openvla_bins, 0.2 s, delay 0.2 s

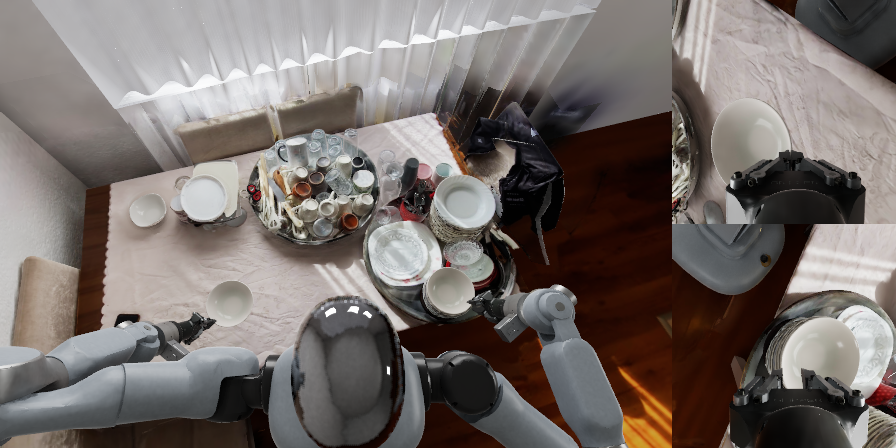R 398 240 1059, -21 16 96, -59 -81 1, 23. L -372 299 1104, 30 7 95, -52 85 10, 2. Camera 1266, -2 -46 -89

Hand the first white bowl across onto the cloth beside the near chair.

127 128 128 128 128 128 60 93 159 122 128 113 101 0
